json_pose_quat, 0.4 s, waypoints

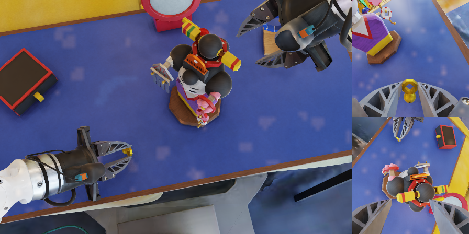R 362 -141 520, 16 50 -85, 78 47 42, 46. L 290 107 263, 27 -78 -56, -89 3 -46, 18. Camera 78 31 1036, 34 -5 -94, -15 -99 0
{"right": {"position": [0.362, -0.141, 0.520], "rotation": [0.046, -0.441, -0.855, -0.268], "gripper": 0.046}, "left": {"position": [0.290, 0.107, 0.263], "rotation": [0.149, 0.537, -0.701, 0.444], "gripper": 0.018}}

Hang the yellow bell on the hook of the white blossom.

{"left": {"position": [0.293, 0.042, 0.263], "rotation": [0.232, 0.622, -0.532, 0.527], "gripper": 0.000}}
